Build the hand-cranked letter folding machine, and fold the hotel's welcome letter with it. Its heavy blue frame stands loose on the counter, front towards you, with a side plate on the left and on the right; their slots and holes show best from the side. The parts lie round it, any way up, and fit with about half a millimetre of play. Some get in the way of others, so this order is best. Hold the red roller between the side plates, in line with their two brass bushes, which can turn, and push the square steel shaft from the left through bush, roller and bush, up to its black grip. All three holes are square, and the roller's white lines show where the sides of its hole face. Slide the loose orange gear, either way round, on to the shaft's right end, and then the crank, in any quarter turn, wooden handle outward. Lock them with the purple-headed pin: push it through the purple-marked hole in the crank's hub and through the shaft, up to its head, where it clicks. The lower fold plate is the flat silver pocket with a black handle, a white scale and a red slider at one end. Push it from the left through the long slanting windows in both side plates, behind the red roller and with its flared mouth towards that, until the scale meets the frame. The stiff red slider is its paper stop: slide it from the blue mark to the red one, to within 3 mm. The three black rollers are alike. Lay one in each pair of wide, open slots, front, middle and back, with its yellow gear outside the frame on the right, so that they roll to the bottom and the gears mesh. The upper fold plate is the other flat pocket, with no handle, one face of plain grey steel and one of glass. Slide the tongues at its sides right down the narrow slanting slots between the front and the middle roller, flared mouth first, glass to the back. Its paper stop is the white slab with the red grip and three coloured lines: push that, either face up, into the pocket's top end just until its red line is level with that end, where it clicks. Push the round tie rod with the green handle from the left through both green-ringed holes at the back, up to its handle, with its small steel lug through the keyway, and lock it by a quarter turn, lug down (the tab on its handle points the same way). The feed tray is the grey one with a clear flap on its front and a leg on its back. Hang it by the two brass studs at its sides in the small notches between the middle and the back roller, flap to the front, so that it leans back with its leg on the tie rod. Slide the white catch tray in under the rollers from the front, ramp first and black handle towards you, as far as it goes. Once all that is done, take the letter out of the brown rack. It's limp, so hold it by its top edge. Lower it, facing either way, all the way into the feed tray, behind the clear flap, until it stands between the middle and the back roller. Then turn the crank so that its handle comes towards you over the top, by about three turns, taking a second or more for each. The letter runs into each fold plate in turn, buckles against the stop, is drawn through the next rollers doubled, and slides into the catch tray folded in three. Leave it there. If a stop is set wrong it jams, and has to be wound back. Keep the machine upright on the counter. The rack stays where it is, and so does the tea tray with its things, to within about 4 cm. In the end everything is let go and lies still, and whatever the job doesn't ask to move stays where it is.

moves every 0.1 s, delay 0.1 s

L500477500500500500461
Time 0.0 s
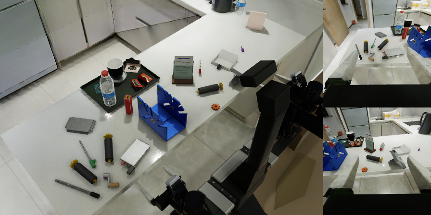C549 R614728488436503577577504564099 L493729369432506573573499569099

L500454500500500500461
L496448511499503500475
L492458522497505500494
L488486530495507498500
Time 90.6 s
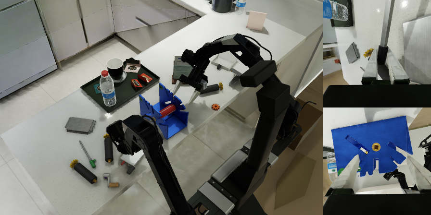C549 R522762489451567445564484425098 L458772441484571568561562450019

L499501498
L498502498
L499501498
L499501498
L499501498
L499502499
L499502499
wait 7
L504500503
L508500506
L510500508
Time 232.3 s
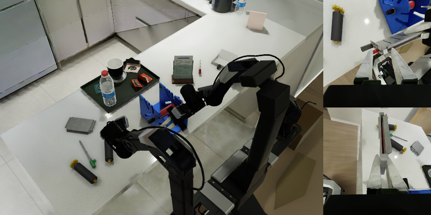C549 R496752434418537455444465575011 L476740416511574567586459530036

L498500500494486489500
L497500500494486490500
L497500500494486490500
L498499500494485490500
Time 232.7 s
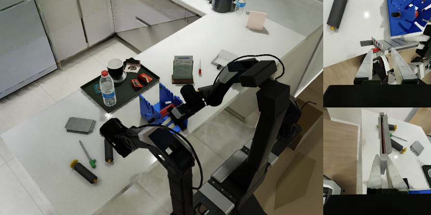C549 R496752434418537456444465575011 L475740415510577563572451548036

L498500500494485490500
L498500501495485490500
L498500500495485491500
L498500500495485491500
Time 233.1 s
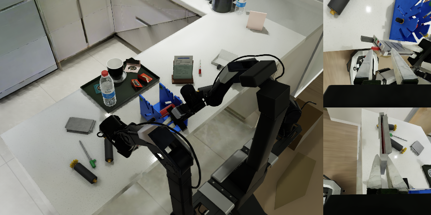C549 R496752435418537456444465575011 L474740415507580559548445569036

L498499500495485491500
L498500500494485491500
L498500500495484491500
L498500500495484491500
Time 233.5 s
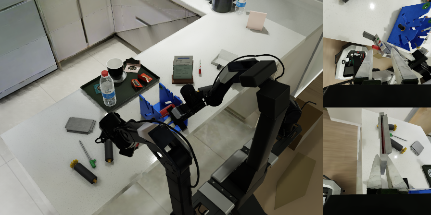C549 R496752435418537456444465575011 L473739415506583556526445579036

L498500500495484492500
L498500500495484492500
L498500500496484492500
L497500500496484492500
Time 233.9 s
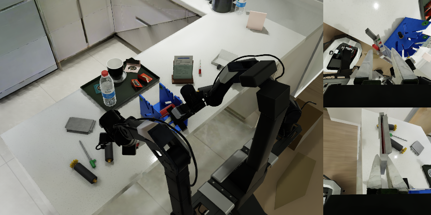C549 R496752434418537456444465575011 L472739415504586552498448586036

L498500500495484493500
L498500500495483493500
L498499500496483493500
L498499500496483493500
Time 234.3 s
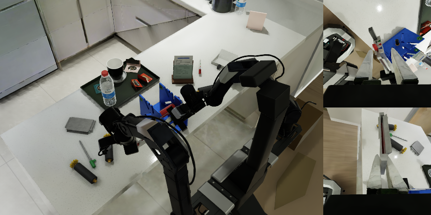C549 R496752434418537456444465575011 L471739414501588547470455584036

L498500500496483493500
L498501500496484494500
L499509500497490496500
L500515501499497499500
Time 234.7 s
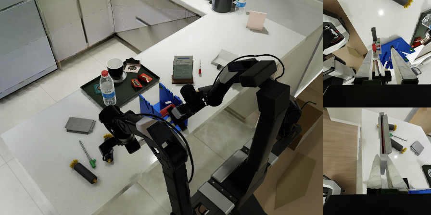C549 R496752434418537456444465575011 L470739414499590543446463576036

L501517500
L502516498
L501512499499499499500
L501511499
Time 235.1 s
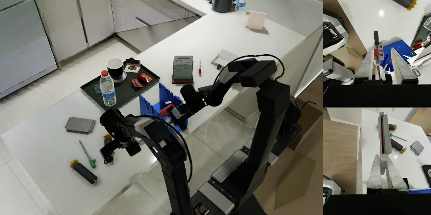C549 R496752434418537456444465575011 L470745414499590543446464576036

L500510499
L501510499499499499500
L500509499
L500507499
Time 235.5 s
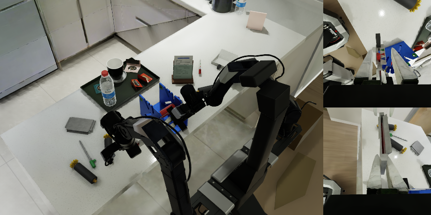C549 R496752434418537456444465575011 L470747414499590543445464576036

L500504499
L501502500
hold
hold
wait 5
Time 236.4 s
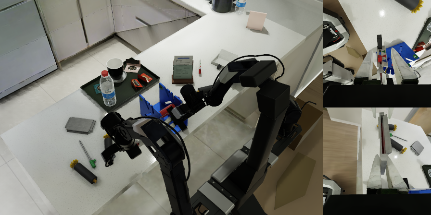C549 R496752434418537456444465575011 L470749414500591542445465575036

L500513504499499500500
L500523508
L502526508
L502516504
L501511504
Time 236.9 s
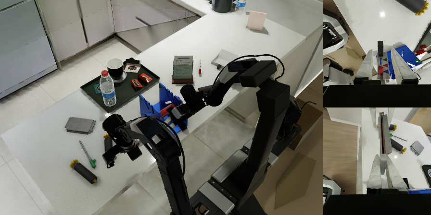C549 R496752434418537456444465575011 L470756417499591541444466575036

L501511504501499501500
L501512504
L502510502
L500508503
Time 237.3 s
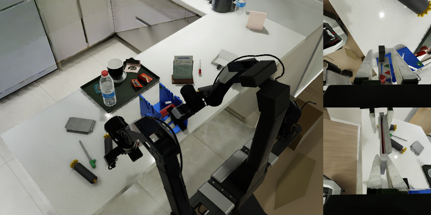C549 R496752434418537456444465575011 L470761418498591542443465574036

L500507504
L500507503
L501507503
L501506503
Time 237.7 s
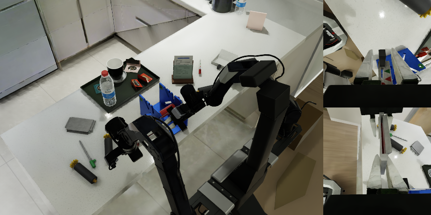C549 R496752434418537456444465575011 L470763420498591542443464574036

L501503501
hold
hold
hold
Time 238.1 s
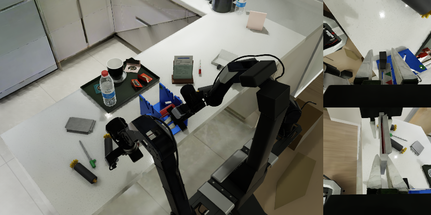C549 R496752434418537456444465575011 L470764420498591542443465574036

L500500500500500500464
L500500500500500500464
L500499500500500500479
L500500500500500500489
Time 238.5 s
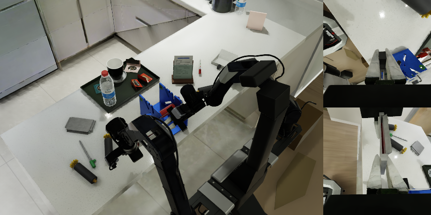C549 R496752434418537456444465575011 L470764420498591542443465574012

L499500501500500500489
L500500500500500500489
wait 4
R500500500500500500518
R500500500500500500518
R500501500500500500513
R501504500
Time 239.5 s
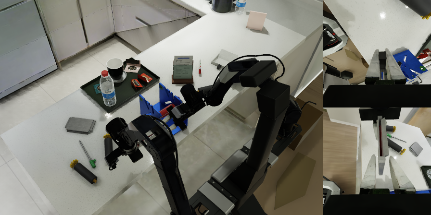C549 R495751434418535456444465575026 L470765420498591541443465575012

R502504500
R501504500
R501504500
R510498505
R517494509
R518491510
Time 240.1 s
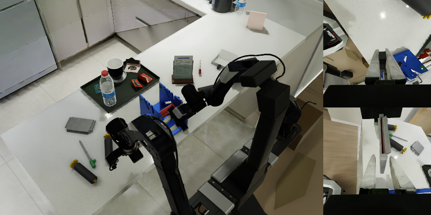C549 R498751434419537455443466575027 L470765419498591541443466575012

R509491509
R508495507
R509496506
R510497507
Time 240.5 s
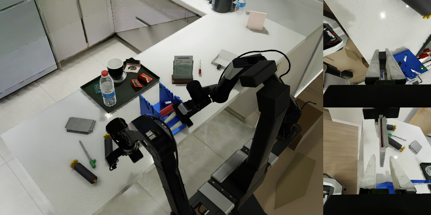C549 R502749437418536455443466575027 L470765420498591541443465575012

R507494506
R506495505
R506496505
R507496506
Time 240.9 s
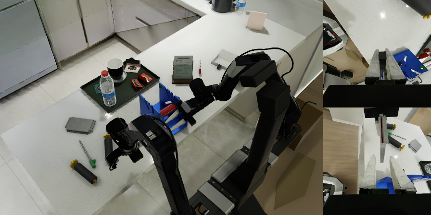C549 R505748438418536455443466575027 L470765420498591541443465575012

R506496505
R503497504
R501498502
R500500502
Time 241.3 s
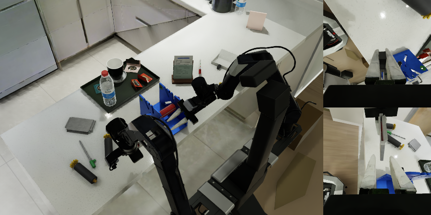C549 R507747440418536455443466575027 L470765420498591541443465575012

hold
hold
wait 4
R498496510503504497540 L491499513503499504490
R497492520506508493540 L483499526507498507490
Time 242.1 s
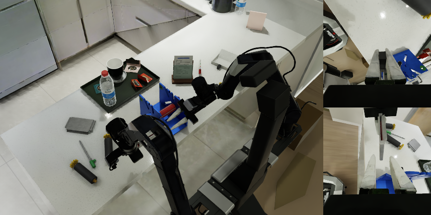C549 R507747441418539457444465575042 L469764421497591542444463574012

R496487523506508494540 L480500531508498508490
R495484523506508495537 L481502529507498508490
R495488524507510493524 L480503530507498508490
R495489522507509493509 L481501529507498508490
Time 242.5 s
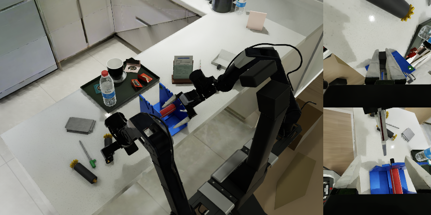C549 R506744451418551472450463579097 L461764433485584552447449567012

R495487522506508494500 L481506529507498507490
R495488524506509493500 L481511530507498507490
R496489523506509494500 L482513527506498506490
R496488522507509494500 L486522523504498504490
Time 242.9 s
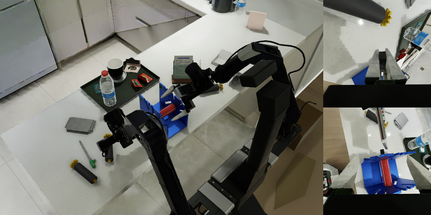C549 R504740460421560487457461581098 L453766444476576560451437561012

R496489522507509493500 L487526520503498503490
R495488520506508494500 L488527518502499503490
R496493512503505496500 L493518510
R498500505 L494514509501499502490
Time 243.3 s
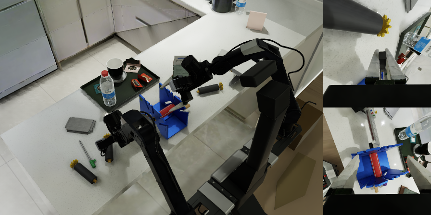C549 R503735467425566500462457582098 L449776450473574562453434558012

R500502501 L494511510502499502490
R500503501 L494513509
L496513506501499501490
L496510506
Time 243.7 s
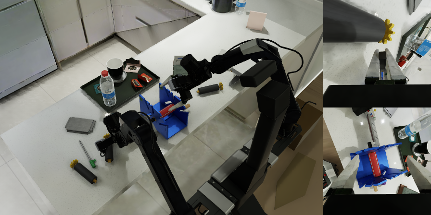C549 R503735467425566500462457582098 L447780454472572564454432557012

L497508505
L497508504
L496507504
L496506505501499501490
